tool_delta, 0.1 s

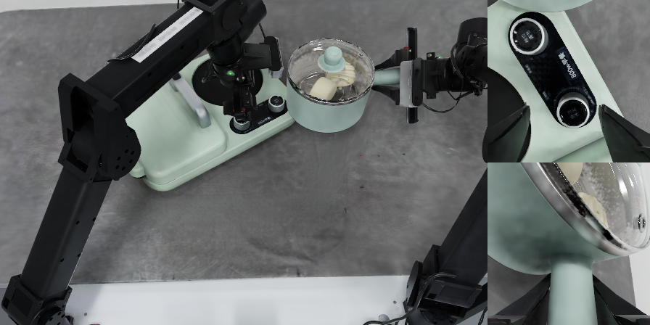R 241 618 588, -74 52 43, -8 -70 71, 27. L -5 642 544, 21 98 6, 5 5 -100, 56. Camera 752, -1 84 54, 100 1 0

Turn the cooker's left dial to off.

R490476480498499503473 L488507523492495504501
